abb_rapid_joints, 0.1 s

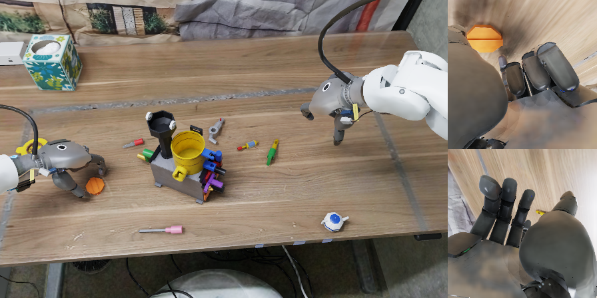R joints -38 -71 -14 -120 -34 22 60, 505 -275 207, -13 5 -99, 89 44 -10, 73, tips -64 121 240, -64 211 239, -92 134 186, -105 129 163, -107 127 139. L joints 39 59 29 -75 36 -42 -12, 494 300 23, 0 -1 -100, 93 -37 0, 57, tips -78 127 220, -77 199 221, -36 153 135, -15 153 131, 1 157 123. Camera 23 -17 876, 55 -3 -84, -5 -100 0
T_ROB_R: MoveAbsJ [-37.6,-70.6,-14.3,-120.0,-33.8,22.3,59.6], vmax, fine, tool0;
T_ROB_R: g_MoveTo 72.9;
T_ROB_R: Set_thumb [-63.9,120.6,239.9];
T_ROB_R: Set_index [-63.8,211.2,238.6];
T_ROB_R: Set_middle [-91.8,134.0,185.8];
T_ROB_R: Set_ring [-105.1,129.3,162.5];
T_ROB_R: Set_little [-107.3,127.3,138.9];
T_ROB_L: MoveAbsJ [39.2,58.8,29.4,-75.0,35.9,-42.1,-11.8], vmax, fine, tool0;
T_ROB_L: g_MoveTo 56.9;
T_ROB_L: Set_thumb [-78.0,126.8,220.0];
T_ROB_L: Set_index [-77.4,198.6,221.2];
T_ROB_L: Set_middle [-35.6,153.0,135.1];
T_ROB_L: Set_ring [-15.1,153.5,130.7];
T_ROB_L: Set_little [1.2,157.3,123.1];

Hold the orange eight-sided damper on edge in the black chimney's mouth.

T_ROB_R: g_MoveTo 75.6;
T_ROB_R: Set_thumb [-64.0,120.8,239.9];
T_ROB_R: Set_index [-63.9,210.8,238.6];
T_ROB_R: Set_ring [-105.0,129.3,162.4];
T_ROB_L: MoveAbsJ [39.6,58.2,29.6,-74.3,36.1,-41.5,-11.2], vmax, fine, tool0;
T_ROB_L: g_MoveTo 60.1;
T_ROB_L: Set_thumb [-77.6,127.6,220.1];
T_ROB_L: Set_index [-77.3,198.5,221.2];
T_ROB_L: Set_middle [-35.6,153.1,134.9];
T_ROB_L: Set_little [1.2,157.2,123.2];
